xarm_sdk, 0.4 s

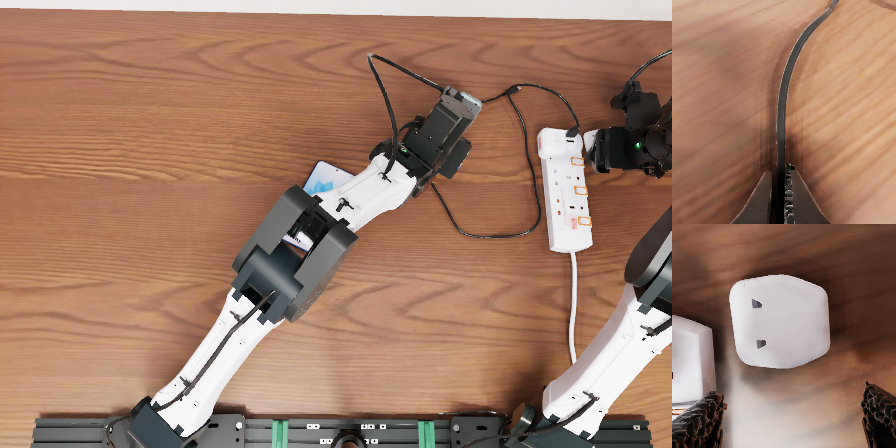R 457 -447 31, 29 4 -96, 0 -100 -4, 61. L 502 -173 13, 61 -41 -67, -57 -82 -1, 3. Camera 29 37 898, 33 -2 -94, 1 -100 2
right.set_servo_cartesian([456.6, -447.2, 31.4, -177.3, -16.9, -0.6])
right.set_gripper_position(579)
left.set_servo_cartesian([502.5, -172.6, 13.4, -179.2, -47.6, -35.3])
left.set_gripper_position(29)

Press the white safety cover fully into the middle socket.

right.set_servo_cartesian([486.1, -456.6, 23.8, -179.4, -18.7, 1.7])
right.set_gripper_position(571)
left.set_servo_cartesian([499.1, -170.7, 20.5, -179.4, -46.3, -34.7])
left.set_gripper_position(0)
